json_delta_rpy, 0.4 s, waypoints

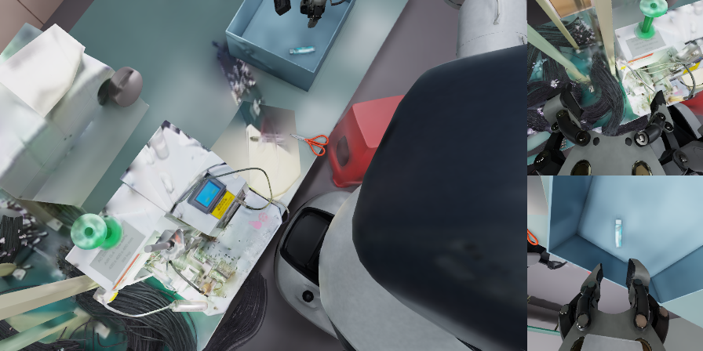R 427 -535 169, 2 8 -100, 61 -79 -5, 42. L 357 450 373, 76 -30 -57, -38 -92 -1, 121. Camera 227 76 975, 9 -15 -98, -86 -51 0

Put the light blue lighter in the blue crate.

{"done": true}
